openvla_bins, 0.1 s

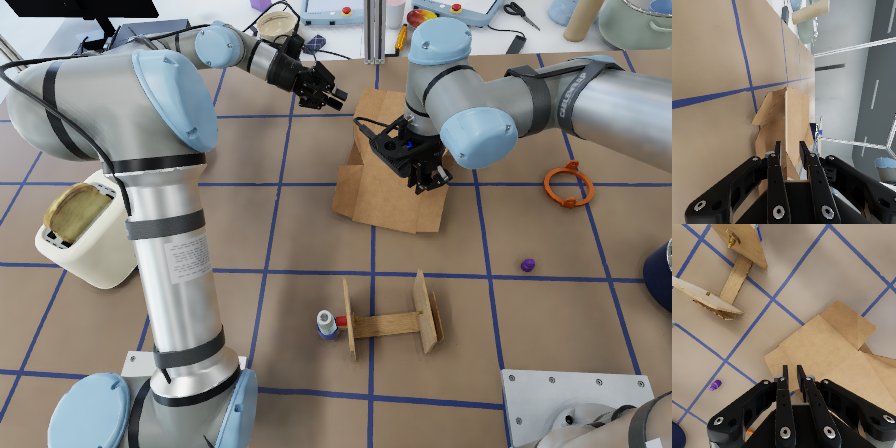R 160 -78 747, 8 50 86, -59 -67 44, 18. L 9 -298 910, 90 39 18, 33 -35 -87, 32. Camera 775, -8 -49 -87

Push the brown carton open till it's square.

126 130 130 127 123 120 37 128 128 128 128 128 128 92
